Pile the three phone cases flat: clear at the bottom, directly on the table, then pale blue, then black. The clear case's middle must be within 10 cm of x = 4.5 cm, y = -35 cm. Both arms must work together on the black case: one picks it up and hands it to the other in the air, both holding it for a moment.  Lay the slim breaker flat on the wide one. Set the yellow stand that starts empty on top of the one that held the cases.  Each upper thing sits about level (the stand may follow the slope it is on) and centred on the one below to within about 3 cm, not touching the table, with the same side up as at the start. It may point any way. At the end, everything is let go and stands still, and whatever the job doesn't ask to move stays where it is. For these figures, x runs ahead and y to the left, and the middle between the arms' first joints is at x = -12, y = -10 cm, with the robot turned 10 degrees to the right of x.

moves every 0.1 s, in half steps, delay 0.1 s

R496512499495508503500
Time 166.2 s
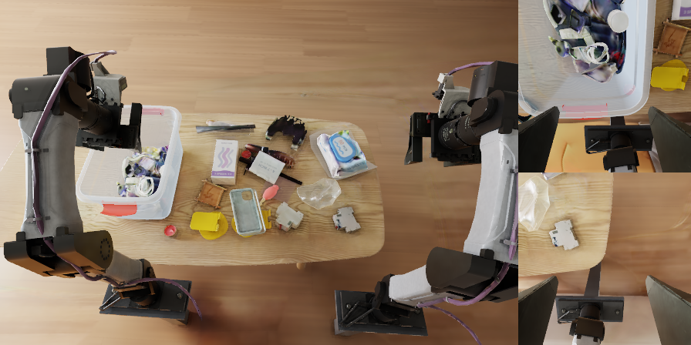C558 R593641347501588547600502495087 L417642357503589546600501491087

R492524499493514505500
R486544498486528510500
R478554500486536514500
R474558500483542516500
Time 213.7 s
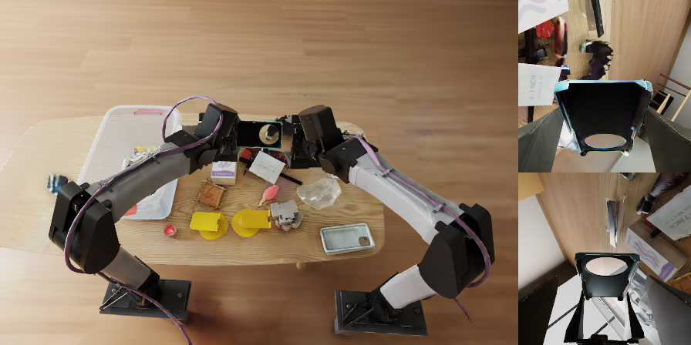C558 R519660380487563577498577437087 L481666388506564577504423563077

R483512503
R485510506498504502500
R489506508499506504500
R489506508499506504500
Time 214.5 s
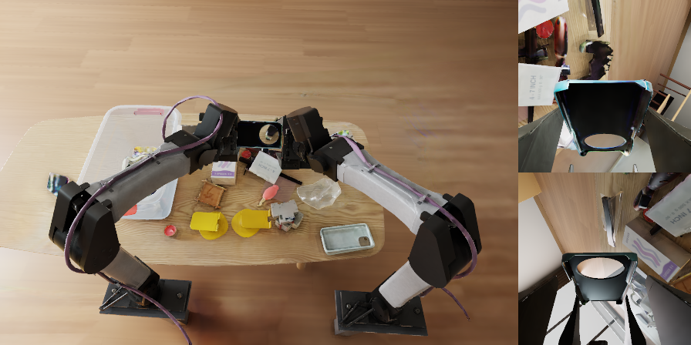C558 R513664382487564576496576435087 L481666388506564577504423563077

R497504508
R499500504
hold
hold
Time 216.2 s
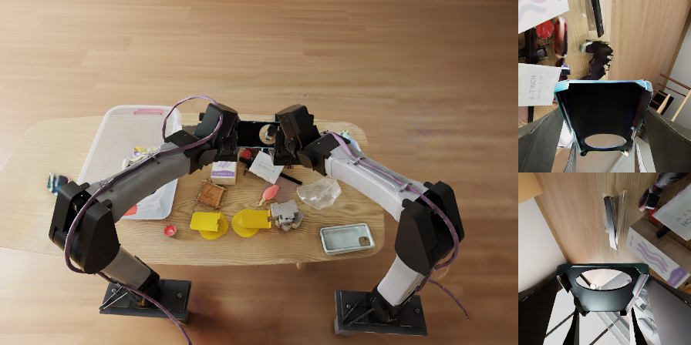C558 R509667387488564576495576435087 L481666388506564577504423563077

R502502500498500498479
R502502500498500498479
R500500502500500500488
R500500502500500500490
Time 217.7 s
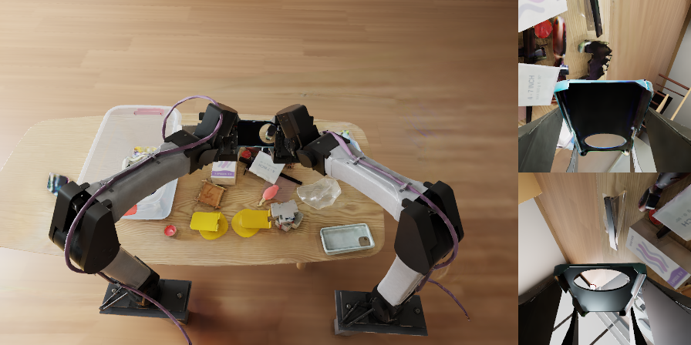C558 R509667387488564576495576435077 L481666388506563577504423563087

hold
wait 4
R506514511
R510528526
R532538501488498498490 L497490483
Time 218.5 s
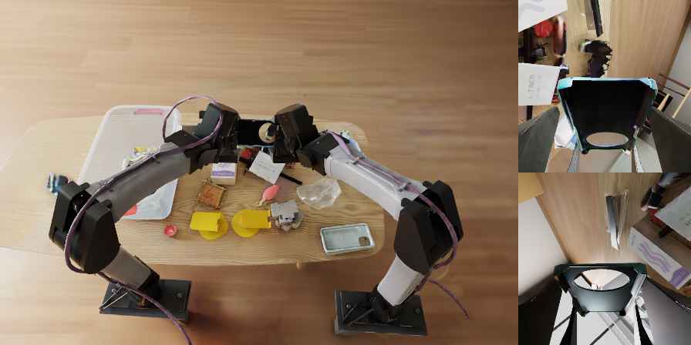C558 R508667389487562577495577437077 L481666388506563577504423563087

R555544473476494496490 L495476469
R559534459476494496490 L492472464
R558512445478492500490 L488466474502504500500
R555494436481490505490 L487472480499508504500
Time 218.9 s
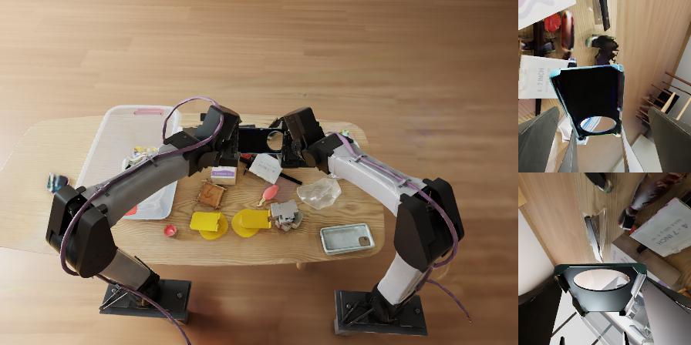C558 R517675385490572568498568427077 L482664384507565576506424564087

R564494429479490505490 L487484480495514507500
R547496447485490506490 L492482487497512504500
R544502444483490505490 L496476489499518504500
R549508435479488505490 L491476492497522506500
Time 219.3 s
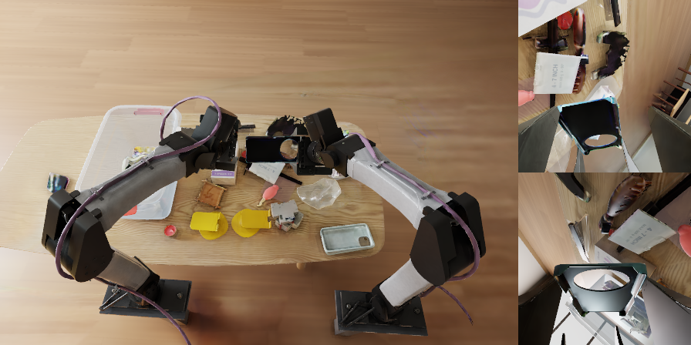C558 R525675377488578561499561421077 L482666380509569572514427567087

R563512425475490504490 L489478492494526509500
R543500446483490505490 L492472497497520506500
R542502444483490505490 L497474495497522506500
R547510437479488505490 L495482495495524507500
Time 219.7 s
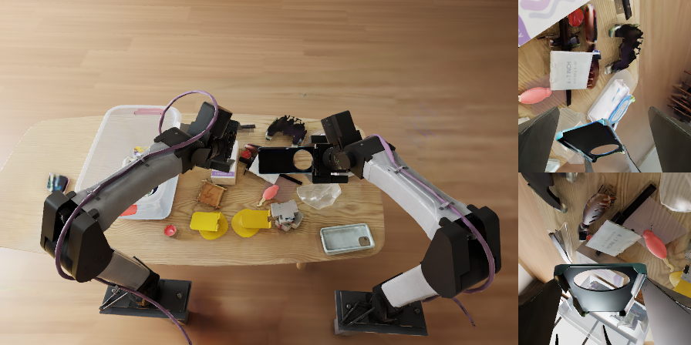C558 R534676369488585551501552414077 L481666378513573567526432569087

R561514427475488504490 L493486495494528509500
R542504444485490506490 L494488499497522508500
R538506443485488506490 L496494497494524509500
R545510436481488505490 L494498497492526511500
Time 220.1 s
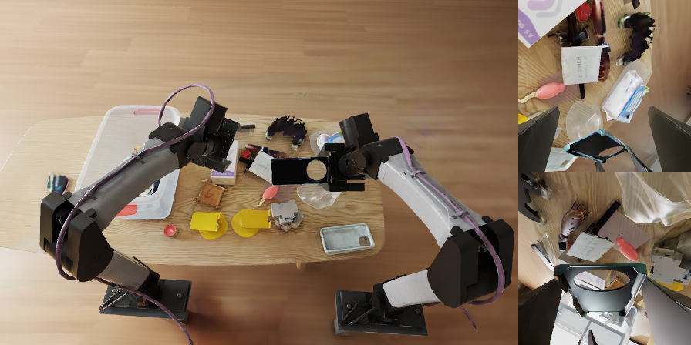C558 R543678362487590542503542409077 L480666376517576563537436567087

R559516427475488504490 L492500497490528511500
R540508444485488506490 L496498499495522507500
R537508445485488508490 L496498499495522507500
R545512436481488507490 L494498497492524509500
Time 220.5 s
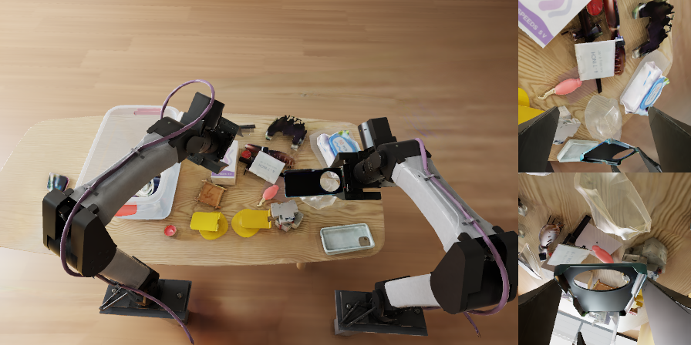C558 R553680354487594531505532405077 L479668375520580556549442565087

R556518428477488506490 L492500499490528513500
R537510445485488506490 L496498501494522509500
R535510445487486506490 L496498501495524507500
R543512438483488507490 L492500497492524509500
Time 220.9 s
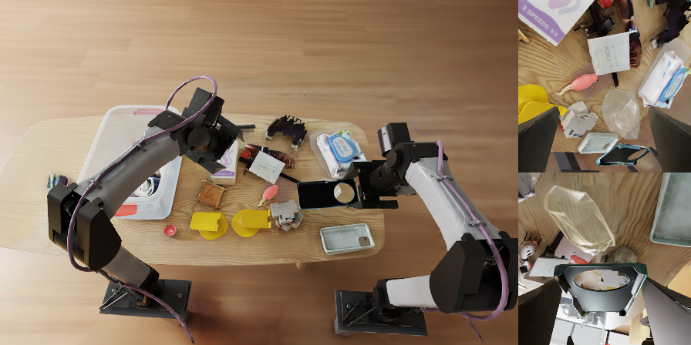C558 R562683346487597519507520402077 L479669373521584549560449562087

R554516430479488507490 L492500499492526511500
R537512447485488506490 L494498501495522507500
R535518449485486506490 L494498501495524507500
R540526440479488507490 L490500498492526511500
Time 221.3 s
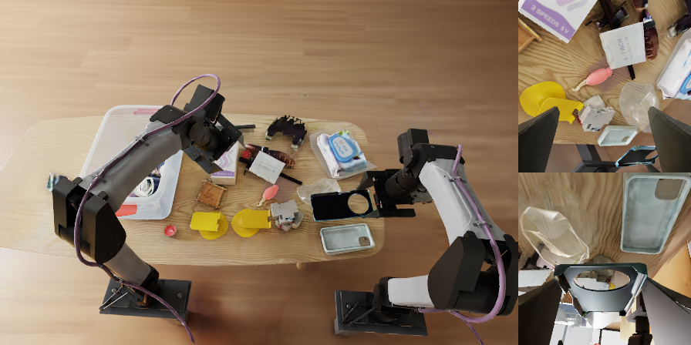C558 R571684339487599510509512401077 L478671371522588542570456556087

R547532435475490506490 L492502499490528511500
R537546445479490507490 L490506496490534514500
R528558454485490506490 L489508494487538516500
R515568460489492506490 L489508494487544518500
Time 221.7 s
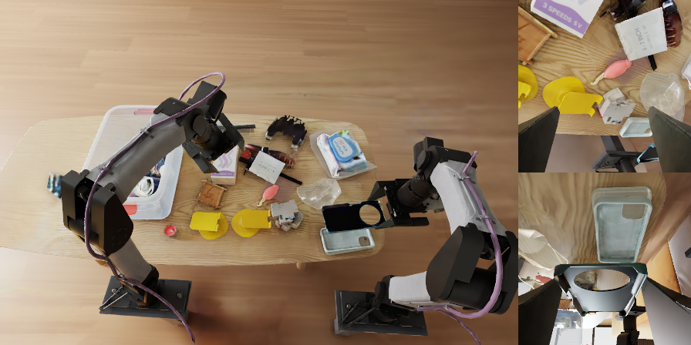C558 R578690332485599499511501401077 L477673368519593531582467547087

R507572471493494505490 L489508494485546516500
R500572476493496505490 L487508494485546516500
R498574477491498505490 L487510494487546516500
R498562477491498505490 L487510494487546518500
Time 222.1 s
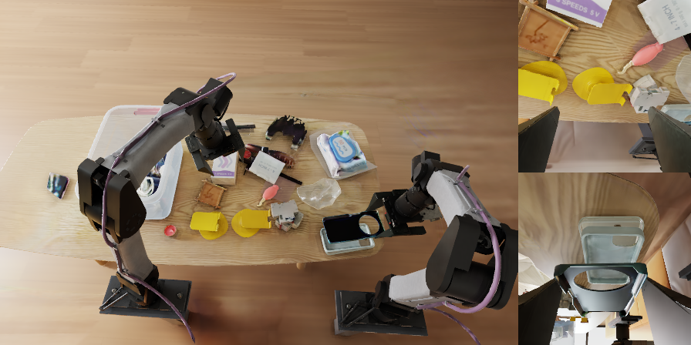C558 R580702331484599499514501401077 L475676365514598517594481530087

R498550477493500505490 L489510492487548518500
R497534479495500503490 L489510492485548518500
R497528481493500503490 L491512490485548518500
R495522481493500503490 L493512491487550516500
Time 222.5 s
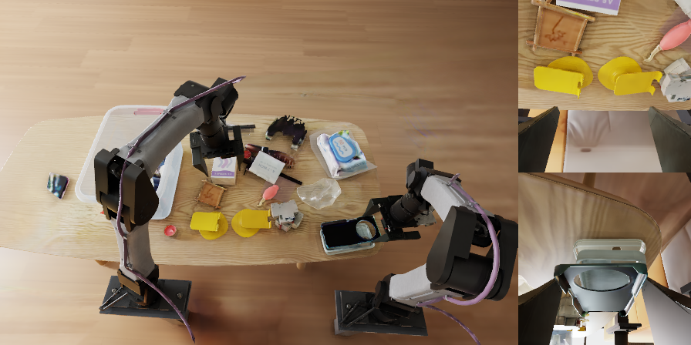C558 R580707330484599498514501401077 L473678363507600503599493509087

R495520481493502503490 L491512490489550516500
R495514481495502503490 L487512490496552512500
R495512481495502505490 L487514492501554506500
R495510483495502505490 L484514487501556504500
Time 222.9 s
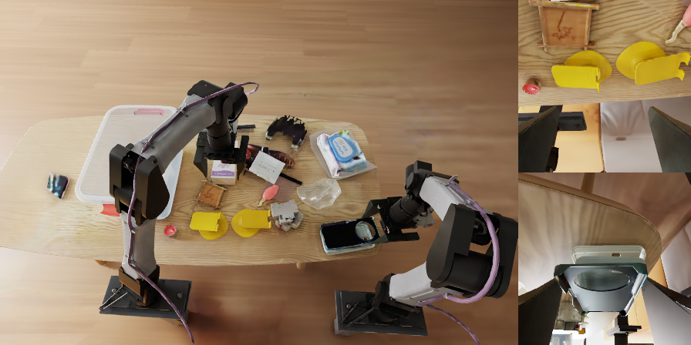C558 R580709330484599498514500401077 L472680360501600498599498483087

R495508483495500503490 L481516481499558504500
R497508483495500503490 L481508479502558502500
R497508483495502503490 L481500479504558501500
R496506487 L481496479504558499500
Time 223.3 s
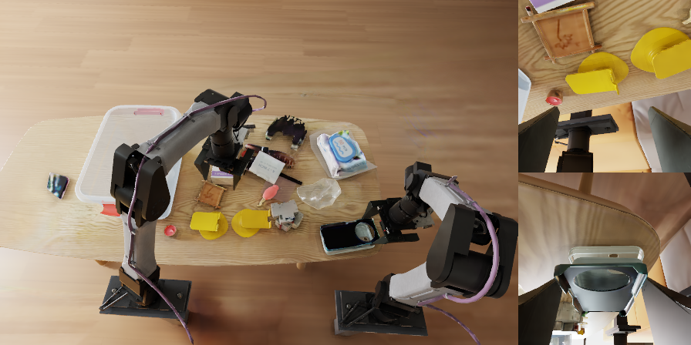C558 R580710329484599497514499401077 L471685357499600495590499456087

R497502493 L481496479504558499500
L481498479504558499500
L483498477504558499500
L483498479504558499500
